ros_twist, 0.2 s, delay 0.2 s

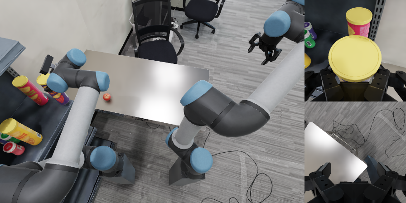R 452 -512 514, 0 0 -100, -88 -47 0, 85. L 326 539 427, -3 76 -65, 100 4 0, 62. Camera -160 -2 1124, 49 1 -87, 2 -100 0

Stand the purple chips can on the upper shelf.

right_twist: {linear: {x: 0.000, y: 0.000, z: 0.000}, angular: {x: 0.00, y: 0.00, z: 0.00}}
right_gripper: {position: 0.085}
left_twist: {linear: {x: -0.008, y: 0.011, z: -0.065}, angular: {x: 0.00, y: 0.00, z: 0.00}}
left_gripper: {position: 0.022}
